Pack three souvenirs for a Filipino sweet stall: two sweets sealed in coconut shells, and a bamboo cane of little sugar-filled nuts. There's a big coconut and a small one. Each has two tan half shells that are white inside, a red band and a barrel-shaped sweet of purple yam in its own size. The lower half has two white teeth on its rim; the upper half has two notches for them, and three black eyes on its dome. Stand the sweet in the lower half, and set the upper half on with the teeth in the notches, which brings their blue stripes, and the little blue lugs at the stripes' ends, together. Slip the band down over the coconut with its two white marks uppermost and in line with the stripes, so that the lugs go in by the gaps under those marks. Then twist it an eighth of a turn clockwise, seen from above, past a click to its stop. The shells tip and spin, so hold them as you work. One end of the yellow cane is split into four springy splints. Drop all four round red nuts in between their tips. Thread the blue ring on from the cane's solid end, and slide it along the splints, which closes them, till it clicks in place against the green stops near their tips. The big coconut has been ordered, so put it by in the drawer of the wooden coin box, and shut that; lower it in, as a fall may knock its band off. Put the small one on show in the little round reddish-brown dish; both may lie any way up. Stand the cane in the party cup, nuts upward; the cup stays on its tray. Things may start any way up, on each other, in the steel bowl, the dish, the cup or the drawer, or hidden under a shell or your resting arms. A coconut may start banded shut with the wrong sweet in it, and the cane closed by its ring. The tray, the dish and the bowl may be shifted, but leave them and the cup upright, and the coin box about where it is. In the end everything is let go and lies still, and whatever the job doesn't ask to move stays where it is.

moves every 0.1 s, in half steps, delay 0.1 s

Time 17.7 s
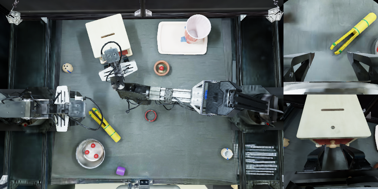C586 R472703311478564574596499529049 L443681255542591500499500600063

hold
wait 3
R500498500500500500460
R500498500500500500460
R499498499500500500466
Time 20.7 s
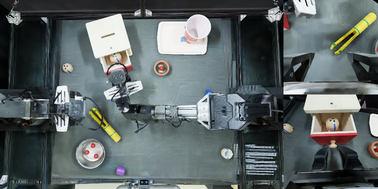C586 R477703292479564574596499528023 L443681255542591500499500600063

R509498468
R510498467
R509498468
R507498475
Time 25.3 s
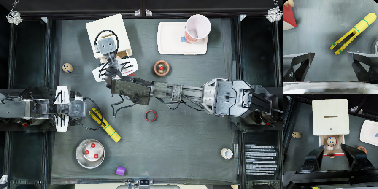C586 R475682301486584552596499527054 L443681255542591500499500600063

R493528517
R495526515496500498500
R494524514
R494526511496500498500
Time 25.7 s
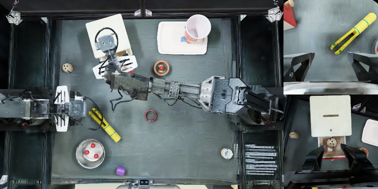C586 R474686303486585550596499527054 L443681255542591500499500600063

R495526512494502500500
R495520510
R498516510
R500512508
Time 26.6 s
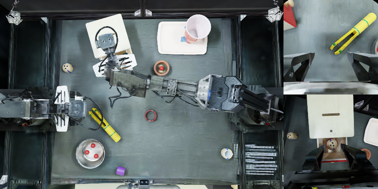C586 R474689305487586548596500527054 L443681255542591500499500600063

R499504501
hold
hold
hold
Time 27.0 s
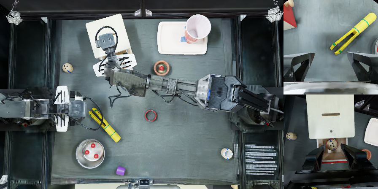C586 R474689305487587548596500527054 L443681255542591500499500600063

hold
R499514499496504498500
R500526497495508497500
R501528499495510497500
R500524500496506498500
R501522501
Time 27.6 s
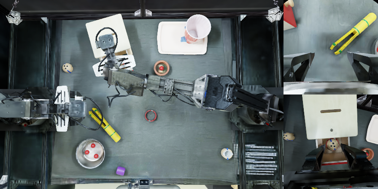C586 R473693305490588546597499524054 L443681255542591500499500600063

R501518501
R503514503
R506520500
R506524500
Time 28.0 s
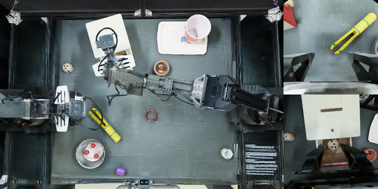C586 R473694305489588546597500523054 L443681255542591500499500600063

R506526500
R507526502
R507520502
R506516497
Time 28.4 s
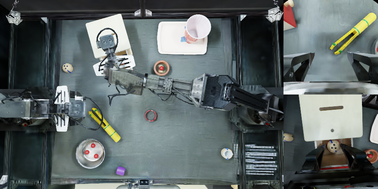C586 R473696306489588546597500523054 L443681255542591500499500600063

R506516495
R506516495
R504516496
R506514495
R504512496
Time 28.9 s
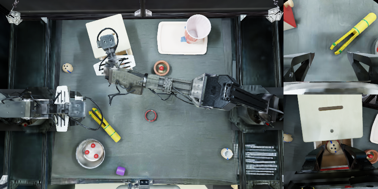C586 R473697306489588546597500522054 L443681255542591500499500600063

R503510497
R500504494
R500506497
R499502496
R499502496
R502504496
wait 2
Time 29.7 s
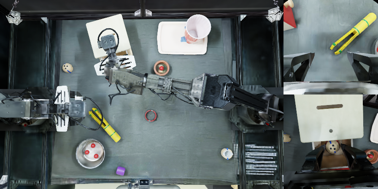C586 R474698306490588546598499522054 L443681255542591500499500600063

hold
hold
hold
hold
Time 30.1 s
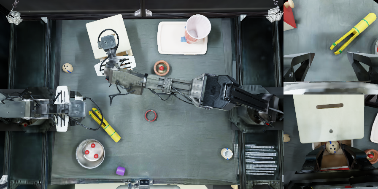C586 R474698306490588546597499522054 L443681255542591500499500600063

R500498500500500500460
R500496500500500500460
R499496501501500501460
R498494504501502501460
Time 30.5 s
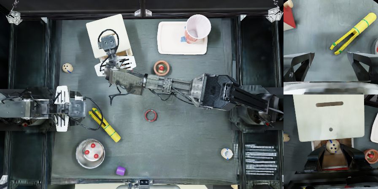C586 R474699306490588546597499522048 L443681255542591500499500600063

R499494501501500501460
R500500500
hold
hold
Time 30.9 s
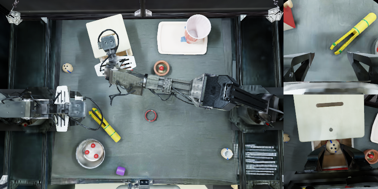C586 R474699306490588547597499522048 L443681255542591500499500600063

hold
hold
hold
hold
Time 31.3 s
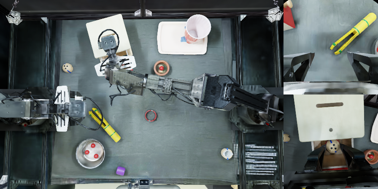C586 R474699306490588547597499523048 L443681255542591500499500600063

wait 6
R503486492 L525510486505510490500
R504474480 L553516472508520479500
R503470479 L547518471508520482500
R502452485500496500490 L546522470508520482500
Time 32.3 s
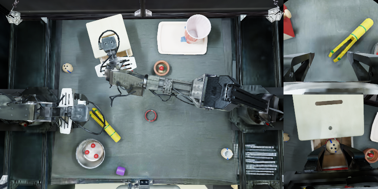C586 R475699304491588546598498522048 L450682251550587499508497600063

R499430490503492503490 L556526466508520479500
R496420496504492504490 L553526466507520481500
R490406501508490509490 L555526462505520482500
R490400501508486509490 L559526464504520480500
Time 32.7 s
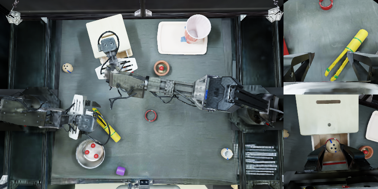C586 R476693302492589545597496525048 L460686246560580497518491598063

R489390502509484510490 L563528460503522479500
R492388500509484510490 L565526458498520477500
R495386497511486512490 L565526455497520479500
R497386494509486510490 L568524456496520477500
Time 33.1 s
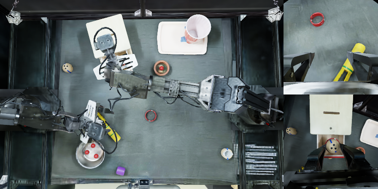C586 R476682302487588547594496533048 L471691239568572489528488595063

R495408497508488509490 L549510467498514483500
R501410486505490509490 L553506469494512481500
R510400478505490509490 L560510465488512481500
R513388467504488507490 L570512459487518477500
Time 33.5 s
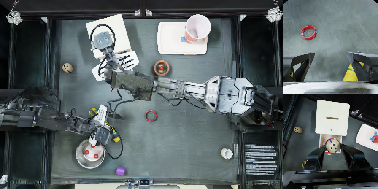C586 R477671300483587547592497539048 L481695233574564480536488593063

R509414474504490507490 L548504473492514483500
R513422467503488506490 L551504476488512481500
R521420457503484506490 L561506469484514479500
R527424455503482506490 L563506468481514479500
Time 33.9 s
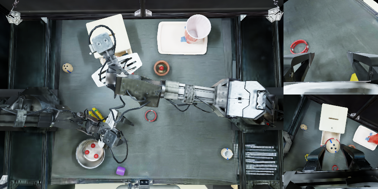C586 R479661293480586546589497545048 L490698227577555468544490589063

R529442442501480504490 L561506469481514479500
R532456434501476504490 L560508468481516479500
R535464434501476504490 L558504469480514478500
R534468430501474504490 L554502473481514479500
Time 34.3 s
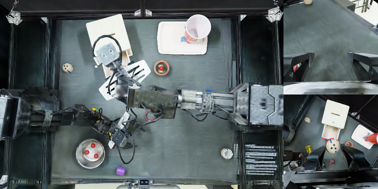C586 R485655282474587542583498556048 L500702221579542455551495586063

R537476430501474504490 L554500473479514479500
R537482427503474503490 L554500476479514479500
R524480452503482503490 L536494486485508484500
R523482450501482501490 L532492488487508485500
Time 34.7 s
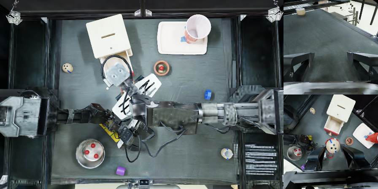C586 R491654270468587538574498567048 L508704216578528445558499582063

R529486445501480501490 L538492482484512482500
R535484434501476504490 L544496480481514479500
R523484447501480504490 L532490490485508484500
R521486449500480503490 L517484498493502490500
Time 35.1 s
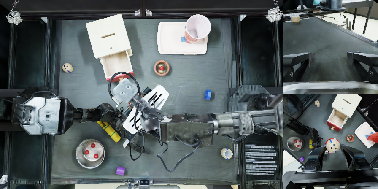C586 R496654260464587533566498575048 L513706213576517437563501577063

R529488445501480501490 L507484502
R534486432501476501490 L505482506
R521488449501480501490 L505482503
R520488447500480503490 L505482506
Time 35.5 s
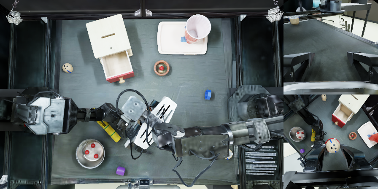C586 R502653250462588529557498582048 L514706212576516437564501577063

R526490442501478501490 L505482503
R534492430501476501490 L503484503
R523490447501482501490 L504484502
R521490452500482503490 L501488501
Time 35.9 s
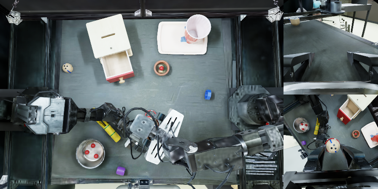C586 R507653240459588524547498588048 L514705213576515437563501577063

R526492445501478501490 L503490503
R532492431501474501490 L501494501
R521492446501480501490
R521498449501482501490
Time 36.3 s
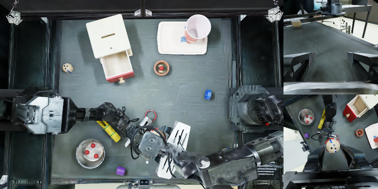C586 R512653230457588518536499593048 L514704213577514437563500578063

R524504443501480501490
R526506436500478503490
R525522438500478503490
R524536443499480501490
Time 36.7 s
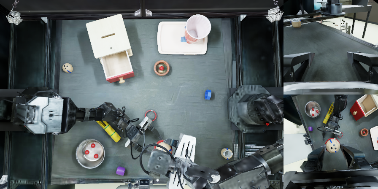C586 R517655220455588513526499597048 L514704213577514437563500578063

R517536456500484500490
R512546465501488501490
R509560471500490503490
R507568475501490501490
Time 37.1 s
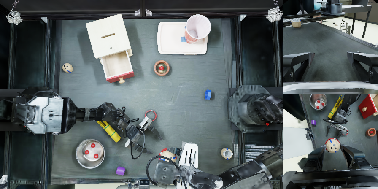C586 R521665214455589509518500598048 L514704213577514437563500578063

R504574475501490501490
R504580478503492500490
R504586478503492500490
R499558484503494500490
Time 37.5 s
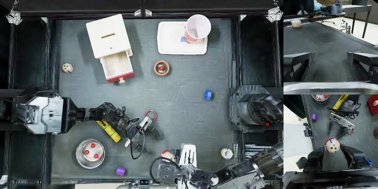C586 R523677210454589506514500599048 L515704213577514437563500578063

R501560483503492500490
R501566483503494500490
R502572482503492500490
R501550486503494500490
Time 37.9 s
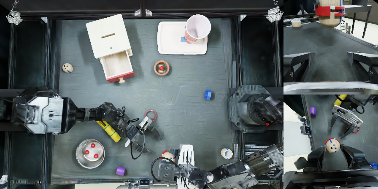C586 R524688208454589505512500599048 L515704213577514437563500578063

R499544490
R496542496
R496540496
R497530497
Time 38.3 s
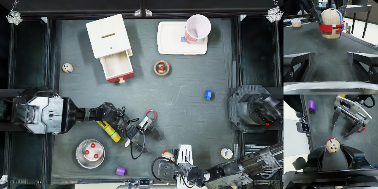C586 R524694207454588505511500599048 L515704213577514437563500578063

R497526497
R497524497
R496524498
R496524496
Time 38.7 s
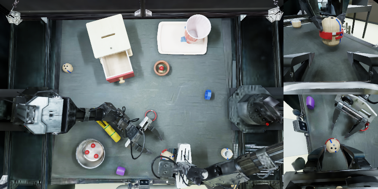C586 R524698207454588505511500599048 L515704213577514437563500578063

R496524498
R496524498
R499516496
R499512499
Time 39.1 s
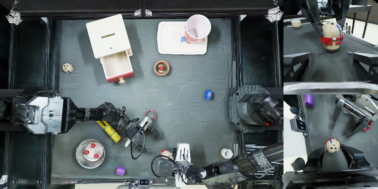C586 R524700207454588505511500599048 L515704213577514437563500578063

R497508497
R497506497
R497506497
R497506500
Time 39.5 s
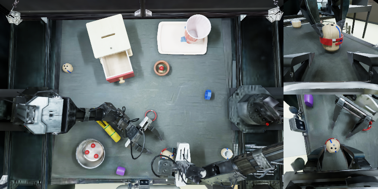C586 R524701207454588505511499599048 L515704213577514437563500578063

R497502497
R497502497
R497500497
R497498497
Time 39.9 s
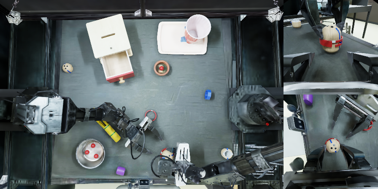C586 R524702207454589506510498600048 L515704213577514437563500578063

R496496498
hold
hold
R497498500
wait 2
R500502500 L510510491
R497504500 L521520481499502499500
R499508501 L528520475
R500510500 L528516472
R500506503 L528512475
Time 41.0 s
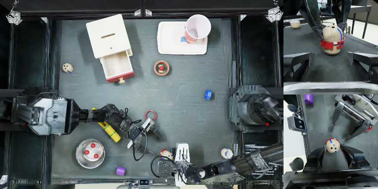C586 R524702206453588506509498600048 L518705210576513437564499577063

R501506501 L527508476
R503506500 L527508479
R503506503 L522510480
R503508503 L521510484
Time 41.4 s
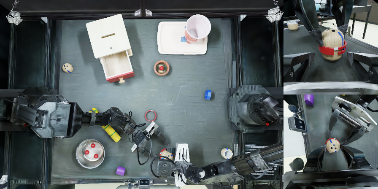C586 R524702206453588506509499600048 L522705207576513437564499577063

R504506502 L515508489
R503506503 L513508488
R503504500 L518506490
R503504503 L518506487
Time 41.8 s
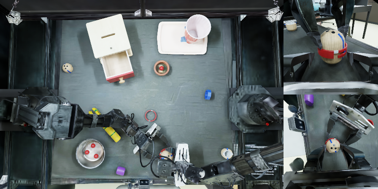C586 R524702206453588506509499600048 L524706205576514437564499577063

R503506503 L518504490
R503508503 L513506494
R504506502 L510506496
R503504500 L507508499
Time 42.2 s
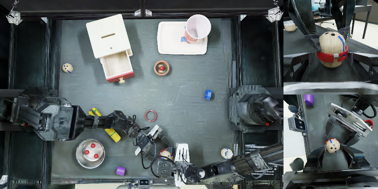C586 R524702206453588506509499600047 L525706204576514437564499577063

R504506502 L506508497
R503506503 L506508500
R503506503 L506508500
R503506503 L506504500
R503506500 L503502500
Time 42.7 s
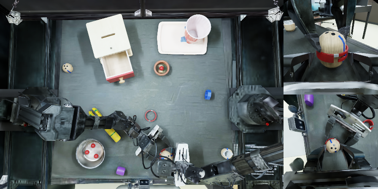C586 R524702206453588505510499600047 L525706204576513436564500577063

R504506502
R504506502
R504504502
R504506502
R503504503
R504506502
R504506502
R504506504
R504506502
R504506502
R504506502
R504506502
R504506502
R504506502
R504504502
R504504502
R504506502
R504506502
R504506502
R504506502
R504506502
R504504502
R501504501 L500502500500500503460
R503504503 L501500501500500500460
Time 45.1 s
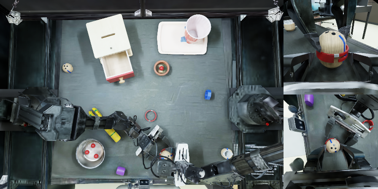C586 R523702206453588505509499600047 L525707203576514436565500576057

R503504503 L503500506500498500460
R503504503 L503498506500498500460
R503506503 L503500506500498500460
R503504500 L503498506
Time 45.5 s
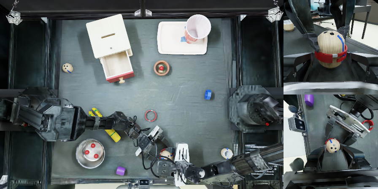C586 R523702206453588505509499600047 L525707203576514436565500576057

R504506502499514499490 L503500506
R503506503499532499490 L503500506
R503504503500542497490
R503502503500546497490
R504504504500546497490
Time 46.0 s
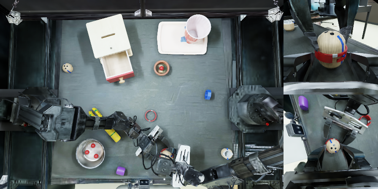C586 R524702206455588514529500596047 L525707203576514436564500577057

R504502504500546497490
R504504504500546497490
R504504504499546499490 L501502504
R504502504499546499490
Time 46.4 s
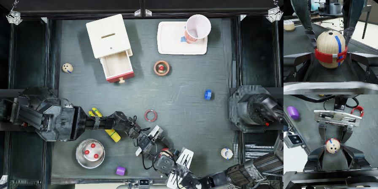C586 R524702207460588526554500584047 L525707203576514436564500577057

R503502503500546497490
R504502502500546497490
R503502503499546499490
R501504501499532499490
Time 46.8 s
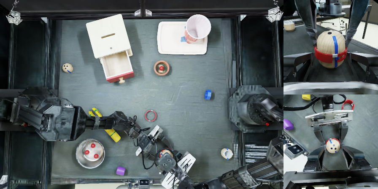C586 R525702207468588535575500566047 L526707204576514437564499577057

R501504501501514499490
hold
hold
R500504500
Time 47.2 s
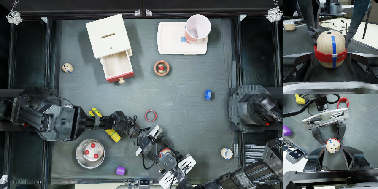C586 R525702207471588537579500562047 L526707204576514437564499577057

R500502500499502499516
R501504501500502497516
R499502501500502500514
hold
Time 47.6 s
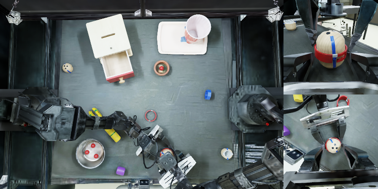C586 R525703206472588537579499561061 L526707204577513437563501578057

R497496500 L496500496
R497496500 L496500496
R499496501 L497500497
R497490500 L497498494
R497484500 L497500494
